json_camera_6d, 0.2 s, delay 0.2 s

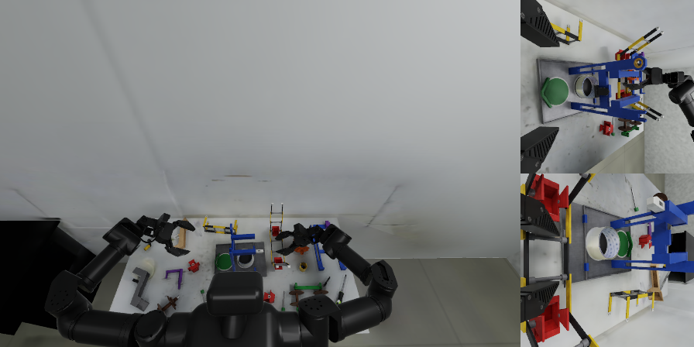R 93 388 1195, -78 43 45, -2 -75 67, 65. L -313 327 1063, 81 41 43, -2 74 -67, 107. Camera 1232, 2 -67 -74
{"right": {"position": [0.093, 0.388, 1.195], "rotation": [-0.622, -0.511, -0.594, -0.024, -0.745, 0.667], "gripper": 0.065}, "left": {"position": [-0.313, 0.327, 1.063], "rotation": [0.592, -0.532, -0.605, -0.016, 0.743, -0.669], "gripper": 0.107}}

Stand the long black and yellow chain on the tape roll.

{"right": {"position": [0.049, 0.414, 1.176], "rotation": [-0.623, -0.493, -0.608, -0.061, -0.744, 0.665], "gripper": 0.025}, "left": {"position": [-0.313, 0.327, 1.063], "rotation": [0.592, -0.533, -0.605, -0.016, 0.742, -0.670], "gripper": 0.106}}
